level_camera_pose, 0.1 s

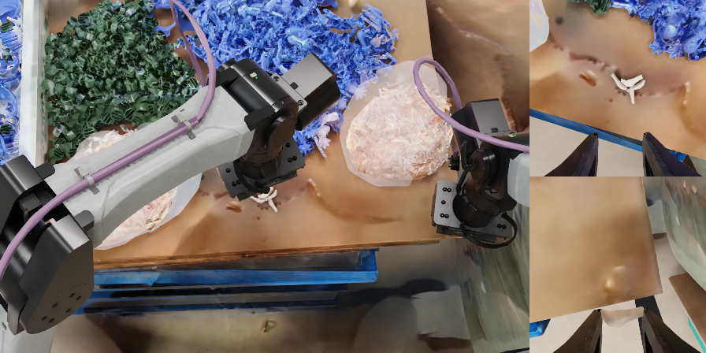R 278 823 232, 1 100 -4, 98 -2 -20, 25. L -12 742 280, -1 100 6, 91 -1 41, 29. Camera 854, 0 93 36, 100 0 0
R570706308501600496598498480025 L497686320499600506591499541029

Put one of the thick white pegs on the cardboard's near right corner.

R569707310500600499598500482018 L500690318499600499589501545028
